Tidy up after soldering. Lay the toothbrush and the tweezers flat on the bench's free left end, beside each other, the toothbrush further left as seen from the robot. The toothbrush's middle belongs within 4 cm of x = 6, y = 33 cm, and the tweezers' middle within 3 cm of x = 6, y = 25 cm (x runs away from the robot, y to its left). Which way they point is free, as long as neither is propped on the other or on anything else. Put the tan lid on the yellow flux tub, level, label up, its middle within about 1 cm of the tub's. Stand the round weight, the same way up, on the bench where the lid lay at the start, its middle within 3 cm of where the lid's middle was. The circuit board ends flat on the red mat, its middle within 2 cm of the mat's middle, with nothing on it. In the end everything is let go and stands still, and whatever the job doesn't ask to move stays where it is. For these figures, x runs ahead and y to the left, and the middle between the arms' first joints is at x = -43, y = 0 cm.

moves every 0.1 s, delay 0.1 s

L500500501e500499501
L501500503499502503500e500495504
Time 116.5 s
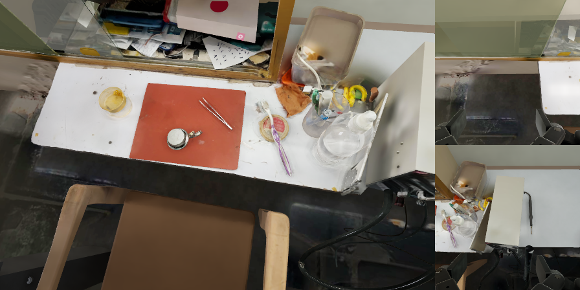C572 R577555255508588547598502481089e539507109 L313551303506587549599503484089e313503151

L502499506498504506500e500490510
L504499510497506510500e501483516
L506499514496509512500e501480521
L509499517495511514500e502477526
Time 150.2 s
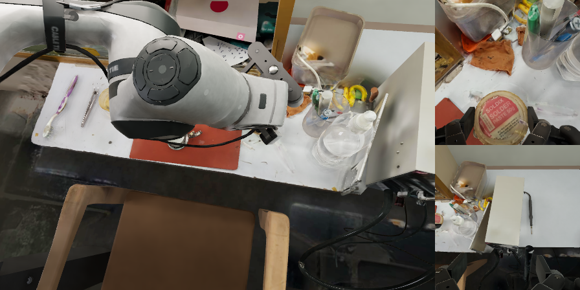C572 R577555255508588547598502481089e539507109 L507632304535591523555500417070e375535260

L460489526501489499490e476470512
L447488529501487500490e469463512
L436490528501485499490e463459510
L425492526501484499490e459456506
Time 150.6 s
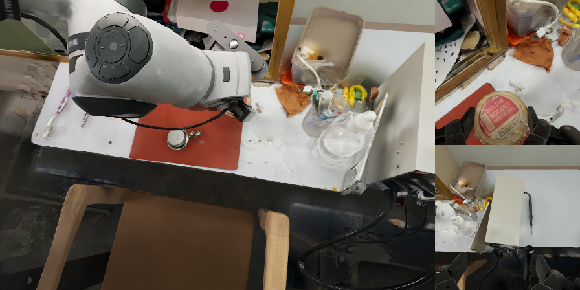C572 R577555255508588547598502481089e539507109 L490628316531590530569501428070e366524264

L415495522501483499490e456455501
L408498516501482499490e456456495
L406501508500482499490e458459489
L407504500499482500490e461463485
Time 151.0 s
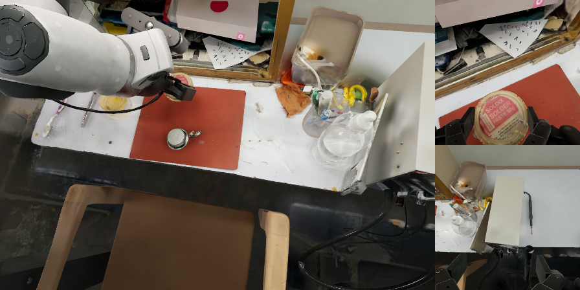C572 R577555255508588547598502481089e539507109 L455627325523589538585500448070e349507264

L411505495499483500490e466468482
L421506490499485500490e471473481
L434506487499488500490e477479482
L450505488499491500490e484485485
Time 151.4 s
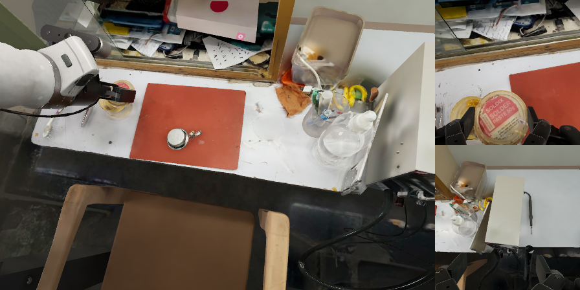C572 R577555255508588547598502481089e539507109 L420630323513590541595500470070e336495258

L472502492499494500490e491491490
L490500496e497496496
hold
hold
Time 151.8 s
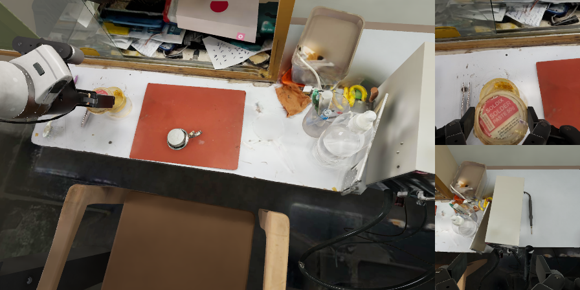C572 R577555255508588547598502481089e539507109 L409630320510591541597500476070e332492255

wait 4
L500507510
L500515520
L501522521
L502524514
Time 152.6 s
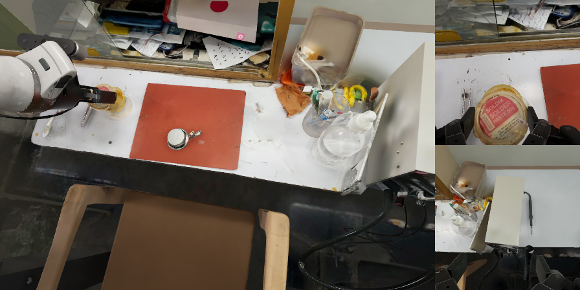C572 R577555255508588547598502481089e539507109 L409634325509591541597500477070e332494258

L503514506
L503506504
L501504502
L500505501
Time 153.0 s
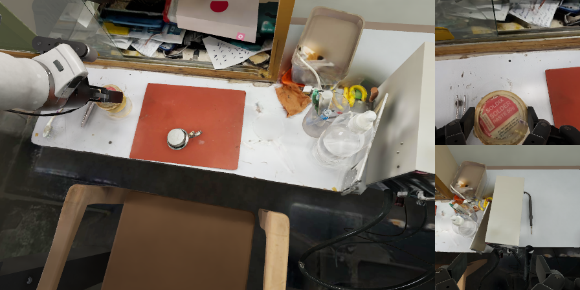C572 R577555255508588547598502481089e539507109 L409639328510591541597500477070e333499263

L501504501500500500519
L501501501501500500519
L501500501501500500519
L501501500500500500512
